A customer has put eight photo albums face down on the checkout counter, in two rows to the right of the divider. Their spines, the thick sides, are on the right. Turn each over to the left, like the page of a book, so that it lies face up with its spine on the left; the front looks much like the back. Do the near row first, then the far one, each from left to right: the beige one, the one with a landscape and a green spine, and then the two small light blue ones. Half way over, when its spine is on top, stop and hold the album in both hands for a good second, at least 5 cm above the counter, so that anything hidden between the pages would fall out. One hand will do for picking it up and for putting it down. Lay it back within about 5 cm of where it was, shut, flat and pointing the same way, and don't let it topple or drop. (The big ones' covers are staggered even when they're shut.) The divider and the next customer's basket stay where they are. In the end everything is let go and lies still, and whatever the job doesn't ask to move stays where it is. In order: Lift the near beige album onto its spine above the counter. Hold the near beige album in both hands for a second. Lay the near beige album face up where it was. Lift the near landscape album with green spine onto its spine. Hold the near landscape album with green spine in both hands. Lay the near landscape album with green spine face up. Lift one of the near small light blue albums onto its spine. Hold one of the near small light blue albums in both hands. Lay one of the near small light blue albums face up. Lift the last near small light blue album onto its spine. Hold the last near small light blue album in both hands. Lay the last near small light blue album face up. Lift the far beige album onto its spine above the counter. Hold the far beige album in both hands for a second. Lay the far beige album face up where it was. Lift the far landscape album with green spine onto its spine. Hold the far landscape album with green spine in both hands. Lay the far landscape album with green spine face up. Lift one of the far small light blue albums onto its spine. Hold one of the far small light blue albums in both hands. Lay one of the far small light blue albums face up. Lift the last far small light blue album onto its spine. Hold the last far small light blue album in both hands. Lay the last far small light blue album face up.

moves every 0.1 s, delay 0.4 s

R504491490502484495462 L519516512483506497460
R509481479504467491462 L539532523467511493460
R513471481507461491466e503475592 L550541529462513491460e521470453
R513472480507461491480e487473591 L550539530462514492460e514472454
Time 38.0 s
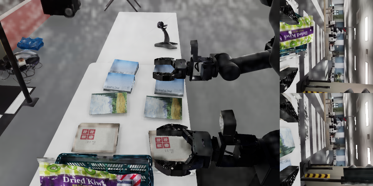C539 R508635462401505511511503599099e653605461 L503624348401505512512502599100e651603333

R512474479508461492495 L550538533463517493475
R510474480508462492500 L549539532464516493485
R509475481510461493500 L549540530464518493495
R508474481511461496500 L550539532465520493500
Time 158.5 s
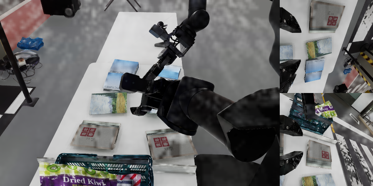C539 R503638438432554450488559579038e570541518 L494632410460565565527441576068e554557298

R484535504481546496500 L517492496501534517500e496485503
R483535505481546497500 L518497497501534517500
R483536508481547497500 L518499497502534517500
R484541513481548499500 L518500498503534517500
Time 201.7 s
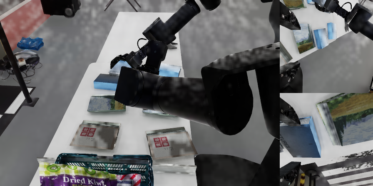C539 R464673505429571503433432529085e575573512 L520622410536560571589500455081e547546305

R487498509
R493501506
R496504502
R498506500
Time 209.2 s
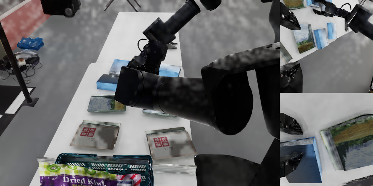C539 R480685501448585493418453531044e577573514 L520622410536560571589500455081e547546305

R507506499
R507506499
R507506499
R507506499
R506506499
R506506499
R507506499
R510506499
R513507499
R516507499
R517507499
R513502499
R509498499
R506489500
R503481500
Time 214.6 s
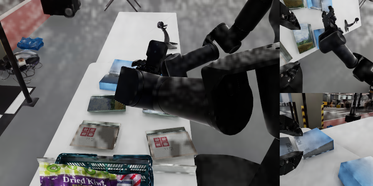C539 R492674521447550568538586466038e596610479 L520622410536560571589500455081e547546305

R500520500500494499486
R503528503499493498489
R503526505500493499495
R501519506500496499500
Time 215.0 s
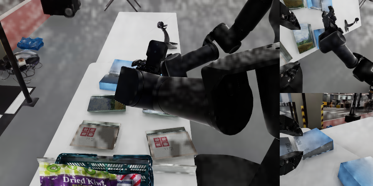C539 R491674520445549567537587467035e596610479 L520622410536560571589500455081e547546305

R500514507e492497503
R494505508500501500495e488495504
R491501507
R492501506501499500495
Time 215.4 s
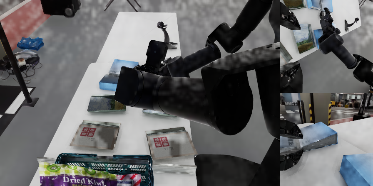C539 R492683520440551562541586470024e597610481 L520622410536560571589500455081e547546305

R493501507
R497503504500500500480
R500503501500500500481
R501502499500500500488
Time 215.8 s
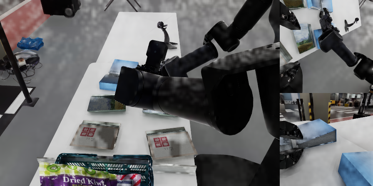C539 R490686523440551562542586470020e594609481 L520622410536560571589500455081e547546305

R502503498499500500492
R502500497499500500492
R502496496499500499492e500498507
R501489495e501497510
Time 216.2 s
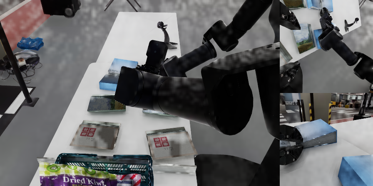C539 R489686524440550562542586471008e593608481 L520622410536560571589500455081e547546305

R498484494
R498482492500500501494
R499481494500500501495
R496485498500499500509
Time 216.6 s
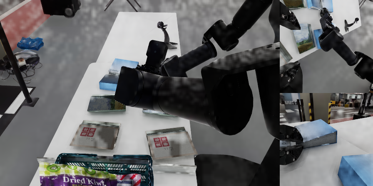C539 R489684524441551563542586470007e594608483 L520622410536560571589500455081e547546305

R494489503500499500509
R495494503500500500508
R497496501
hold
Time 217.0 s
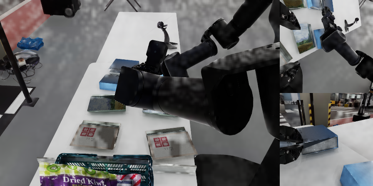C539 R489677522441551562542586470005e594607486 L520622410536560571589500455081e547546305

hold
hold
hold
R500500505497494506515
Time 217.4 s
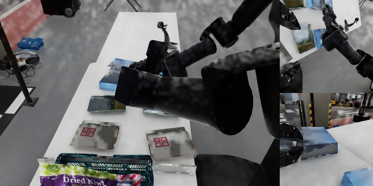C539 R488676522441551562542586470013e594607487 L520622410536560571589500455081e547546305

R500500511494488511515
R504504519494490510511
R501505517495492508500
R494507513497496504500
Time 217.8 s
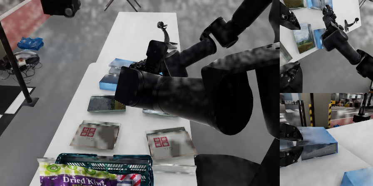C539 R486676521436550559540587470016e597606489 L520622410536560571589500455081e547546305

R493508515e487494506
R493504506500501500473e487495505
R497500501501499500473
R502501499500500500481
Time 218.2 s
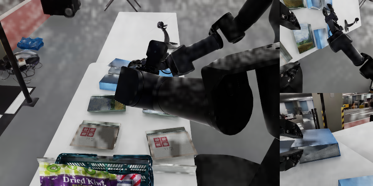C539 R486677526424545547534589469026e604605496 L520622410536560571589500455081e547546305

R505503497499500499490
R505499497499500499490
R504495498499500499490
R505487496509495497490
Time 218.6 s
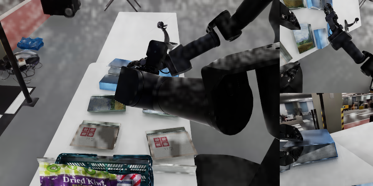C539 R484677529424544548533589469011e602603497 L520622410536560571589500455081e547546305

R506481495519491494490
R507483491522488493493e497485521
R506483488522486494500e495482522
R503478490525483498500
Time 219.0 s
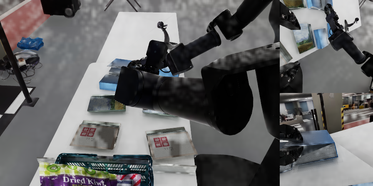C539 R484673529424543548535590475007e603602500 L520622410536560571589500455081e547546305

R503480490525481500500
R505482492525481500498
R505480495526482500498
R506480494526482501498e497482517
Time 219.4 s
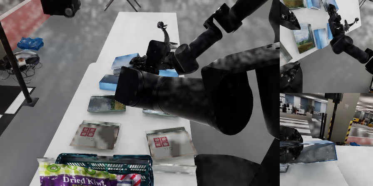C539 R487665526417532546542590513002e603596507 L520622410536560571589500455081e547546305

R507481494525482501498e496481517
R507481490525480502498
R510482488525480502498
R517487483523480503498
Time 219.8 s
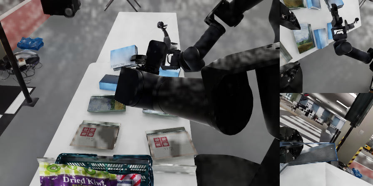C539 R489657522407518532533578554002e604591513 L520622410536560571589500455081e547546305

R520489478520479505498
R530496466515478507498
R537501459511478508498
R542506452509477507498
